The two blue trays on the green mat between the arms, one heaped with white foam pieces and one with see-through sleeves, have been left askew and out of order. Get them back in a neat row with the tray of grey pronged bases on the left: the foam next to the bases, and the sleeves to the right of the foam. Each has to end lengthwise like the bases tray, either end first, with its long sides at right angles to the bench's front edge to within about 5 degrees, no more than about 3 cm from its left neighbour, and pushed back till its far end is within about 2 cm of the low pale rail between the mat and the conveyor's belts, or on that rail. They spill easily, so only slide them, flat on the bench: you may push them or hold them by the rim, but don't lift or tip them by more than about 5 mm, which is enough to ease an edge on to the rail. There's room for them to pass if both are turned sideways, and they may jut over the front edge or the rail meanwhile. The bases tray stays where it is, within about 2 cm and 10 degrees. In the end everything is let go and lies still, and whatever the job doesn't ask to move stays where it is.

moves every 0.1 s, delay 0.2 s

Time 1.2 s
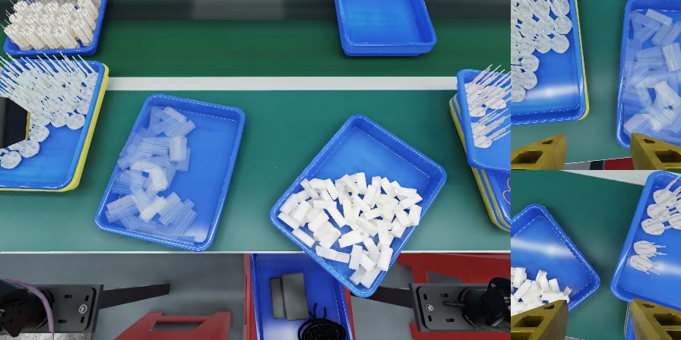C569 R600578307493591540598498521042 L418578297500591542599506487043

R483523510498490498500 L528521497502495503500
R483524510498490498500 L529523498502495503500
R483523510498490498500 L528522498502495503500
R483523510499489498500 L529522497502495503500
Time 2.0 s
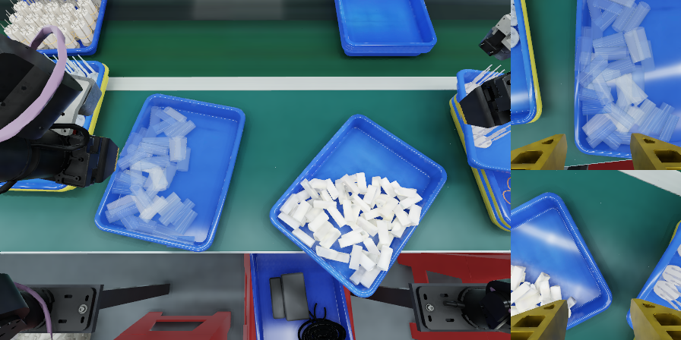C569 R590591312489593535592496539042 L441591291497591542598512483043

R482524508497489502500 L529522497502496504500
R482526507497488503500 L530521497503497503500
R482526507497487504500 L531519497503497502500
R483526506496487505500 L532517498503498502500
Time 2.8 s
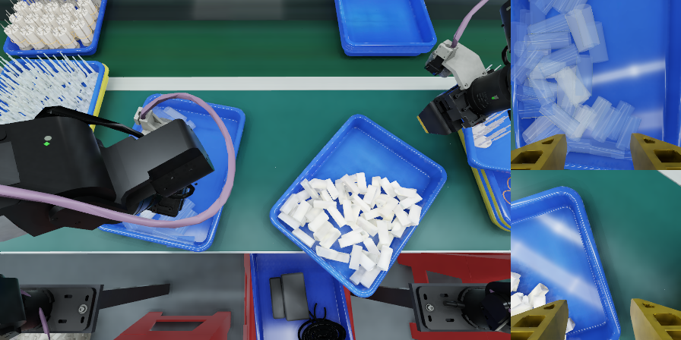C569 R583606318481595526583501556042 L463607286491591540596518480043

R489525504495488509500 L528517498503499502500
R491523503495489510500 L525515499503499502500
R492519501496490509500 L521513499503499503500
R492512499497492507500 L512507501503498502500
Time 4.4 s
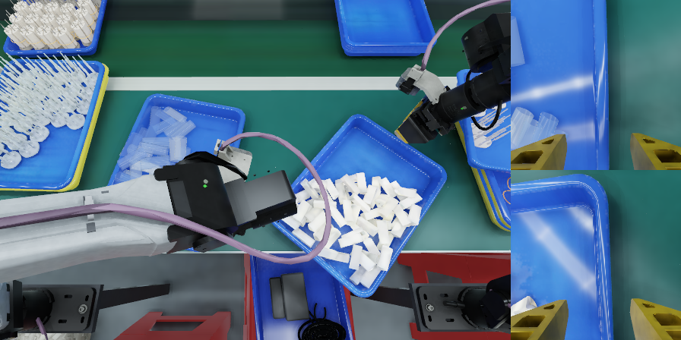C569 R579623321462592510566520572042 L484621282490591540595520477043

R495498500499499504500 L496500502502499503500
R495498500499499504500 L496500502502499503500
R496498499498499504500 L496500502502499503500
R496498499498499504500 L496500502502499503500
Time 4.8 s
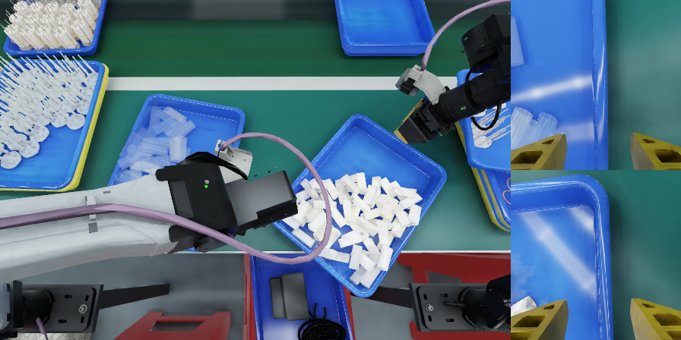C569 R579623321461592510566520573042 L484621282490591540595520477043

R496498498498499504500 L496500501502500503500
R496498498498499504500 L496501501502500503500
R495498498498499504500 L497501500
R496498498498499503500 L497501500
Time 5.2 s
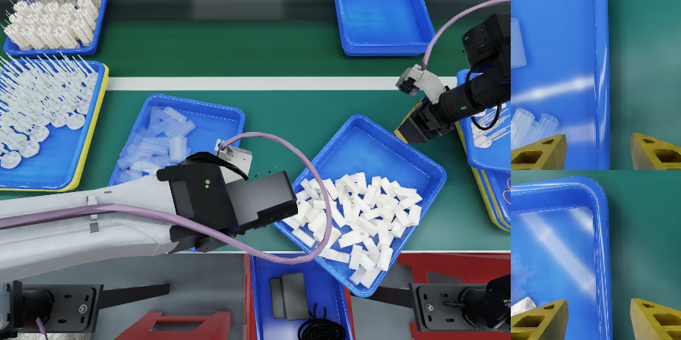C569 R579623321461591511566520573042 L484621283490591541595521478043

R496499498498499503500 L497501499
R496499498498499503500 L497501499
R496499498498499503500 L497501499
R496498498498499503500 L497501499
R496499498498499503500 L497501499
R496499499498499503500 L498501499
R496499499498499503500
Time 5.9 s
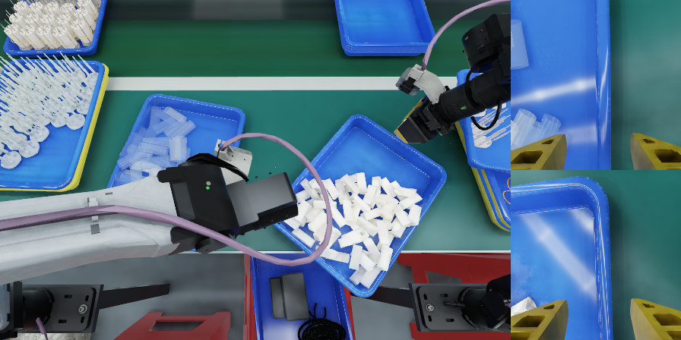C569 R579623321460591511566520573042 L484621283489590542595522478043

R496499499499499503500
R497498499499499503500
R497499499499499503500
R497499498498499502500
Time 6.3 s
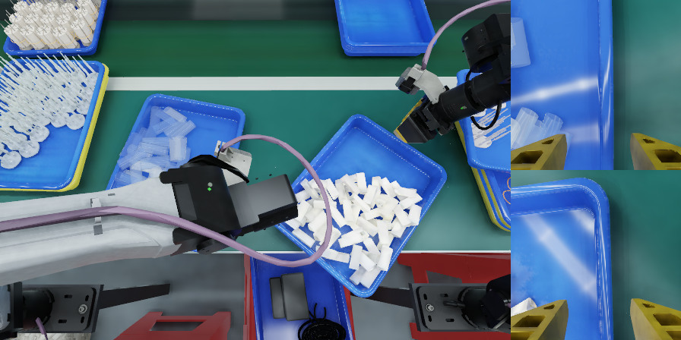C569 R579623321460591510566521573042 L483621282488590542595523478043

R497499498498499502500
R497499498498499502500
R497499499
R497509500 L500510500
R497517500 L499519500
R498523499498499502500 L499524500
R498519497498499502500 L498521499
R498517496498499502500 L500518500
R498515497 L501515500
R498516496498499502500 L500516500
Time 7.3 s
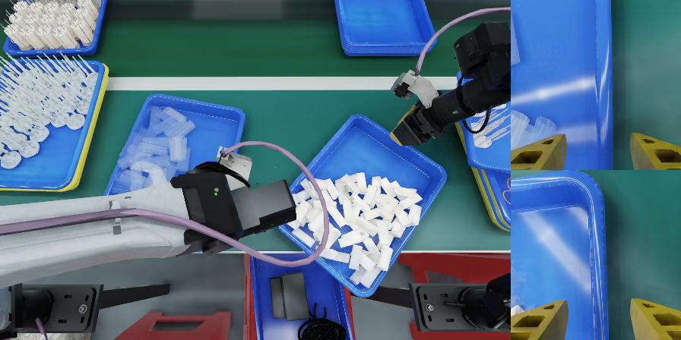C569 R579628322460591510566521573042 L483626282487590542595524478043

R498517494497499502500 L498516499
R498514494498499502500 L498514499
R496512493498499502500 L496512500
R495511491498499502500 L495512501
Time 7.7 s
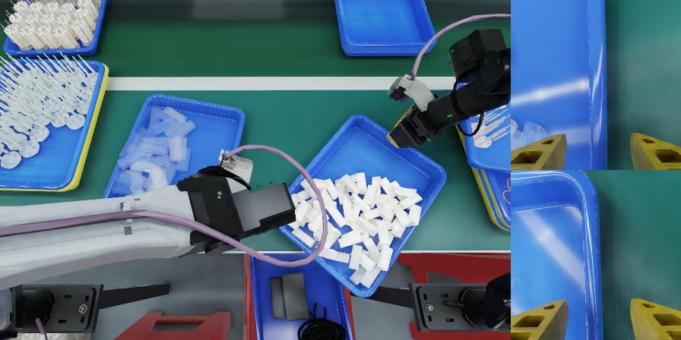C569 R579631323460591511565520573042 L483630283487590542595523478043

R494511490497499502500 L493511501
R495509491497499502500 L494509501
R496506493497500502500 L496506501
R496505493497500502500 L497504501
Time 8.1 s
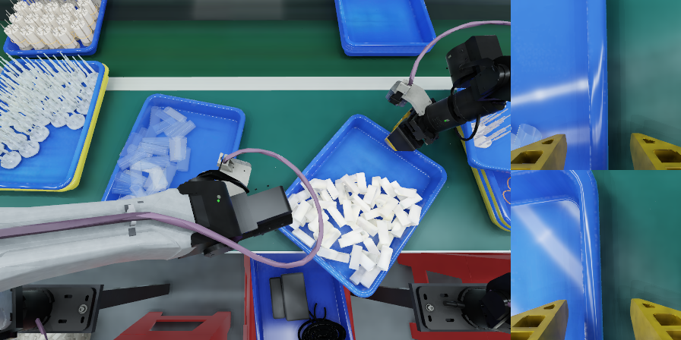C569 R579633322460591511565520573042 L483632282487590542595523478043

R496505492497500502500 L497503501
R496505492496499502500 L496503501
R496505492496499502500 L496504501
R496504492496499502500 L496504501
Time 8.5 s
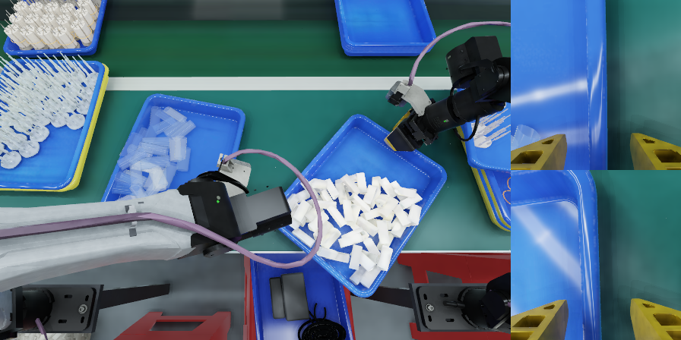C569 R579633322460591512565519573042 L483632282488590542595523478043

R496504492496500502500 L496503501
R496504492496500502500 L496503501
R496504492496500502500 L496503501
R496504492496499502500 L496503501
R496504492496499502500 L496503500
R496504493497499502500 L496503500
R497504493497500502500 L497502500
R497504493497500502500 L499500501
R497504493497500502500
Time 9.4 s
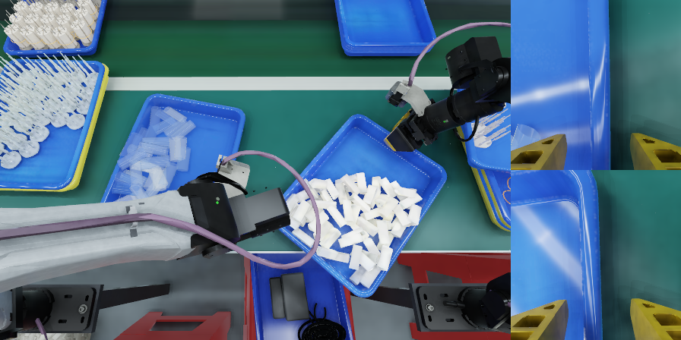C569 R578633322459591512565520573042 L482633282487590542595523478043

R497503494497500502500
R497503494497499502500
R497503494497499501500
R497503494497500501500
R497503494497500501500
R497503494497500501500
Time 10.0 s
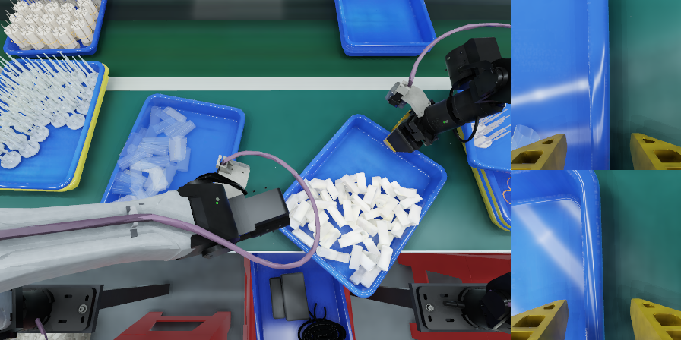C569 R578634322459590511565520573042 L482634282488590542595523478043

R497503494497499501500
R497503494497499501500
R497503494497499501500
R497503495
R497503495
R497503495
R497502496
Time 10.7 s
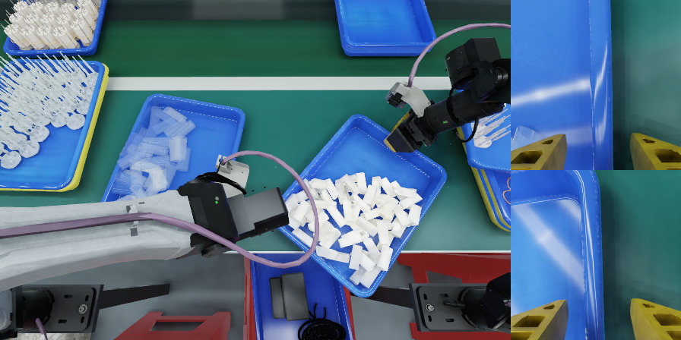C569 R578634322459591511565521573042 L482634282487590542595524478043

R497501496
R497502496498500501495 L500499500500500499495
R497501496498500501495 L500500500500500499495
R497501496498500501490 L501500500500500500490
R497501496498499501490 L501500500500500500490
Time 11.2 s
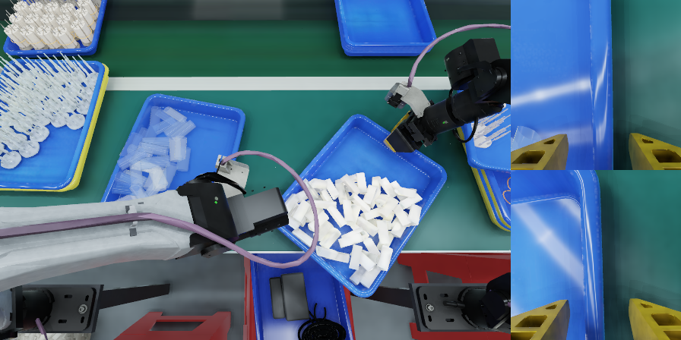C569 R578634322459591511565521573039 L482634282488590542595523478040

R498501496498500501490 L502500500500500500490
R497501496498500501490 L502500500500500500490
R497501496498500501490 L502500500500500500490
R497501496498500501490 L502500500500500500490
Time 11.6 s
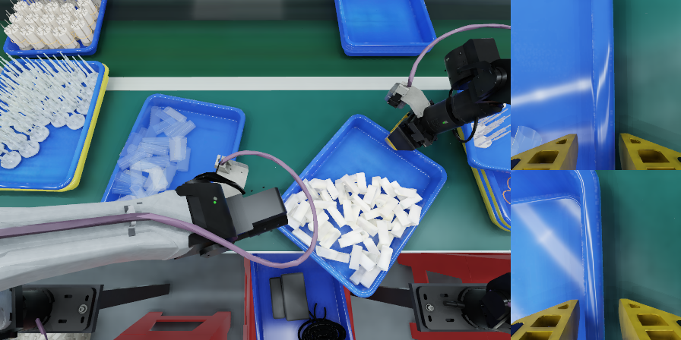C569 R578634322459591511565521573024 L481634282488590542595523478025

R498501496498500501491 L502500500500500500490
R498502496498500501492 L501500500500500500492
R499502497499500501494 L502500500500500500494
R501502498499500500495 L501500500500500500495
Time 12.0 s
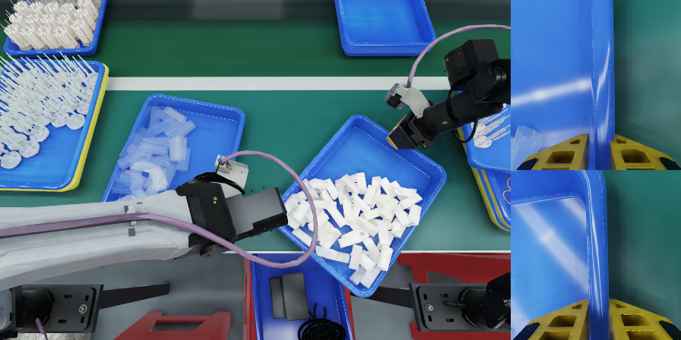C569 R578634321458590510565522573009 L481634282488590542595523478010

R502502499
R502502500
R502504500501501498500 L501502500499501498500
R502506500503501497505 L501504500499501496505
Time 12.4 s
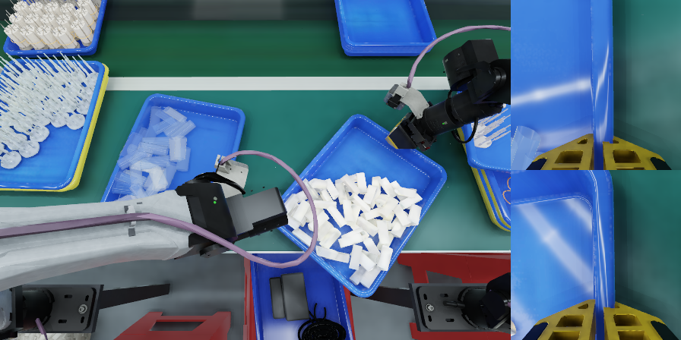C569 R577634320457590509564523573004 L482634282488590542595523479004

R502506500503501497500 L501504500499501497500
R502506500502501497500 L500504499
R502506500501500497500 L500504499
R502506500501500497500 L500504499
R502506500501500497500 L499504499
